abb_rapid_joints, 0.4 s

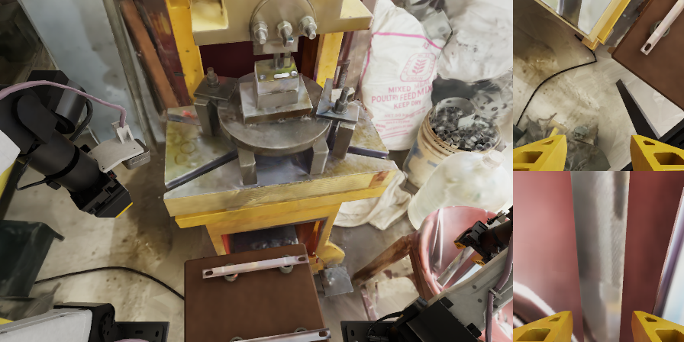R joints -56 145 81 -25 -6 -5, 240 -591 534, 9 6 -99, -77 -62 -11, 36. L joints -2 71 72 -82 8 43, 213 244 896, 14 -15 -98, -71 -70 0, 39. Camera -59 -19 1347, 58 2 -81, 0 -100 -2
T_ROB_R: MoveAbsJ [-55.7,145.5,80.8,-25.4,-6.2,-4.6], vmax, fine, tool0;
T_ROB_R: g_MoveTo 36.1;
T_ROB_L: MoveAbsJ [-2.0,71.0,71.6,-82.5,8.4,43.1], vmax, fine, tool0;
T_ROB_L: g_MoveTo 38.9;

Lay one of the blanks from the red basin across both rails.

T_ROB_R: MoveAbsJ [-55.7,145.9,80.8,-25.5,-6.1,-4.6], vmax, fine, tool0;
T_ROB_R: g_MoveTo 31.2;
T_ROB_L: g_MoveTo 40.2;
